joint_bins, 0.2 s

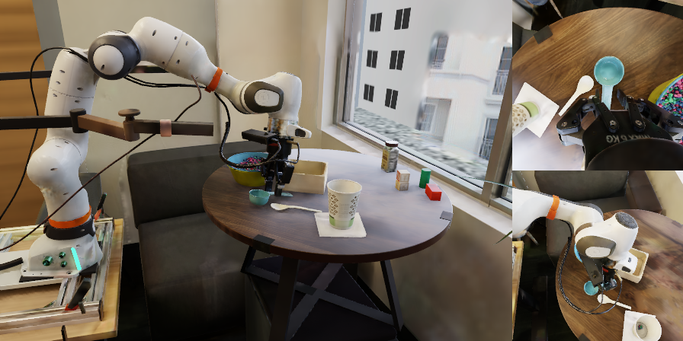R joints -7 18 3 -102 -15 110 -16, 586 -93 28, -18 -21 -96, -32 94 -15, 43. Camera 272 -1163 548, 22 90 -38, 97 -24 0

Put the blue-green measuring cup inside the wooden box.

128 128 128 128 128 128 128 118
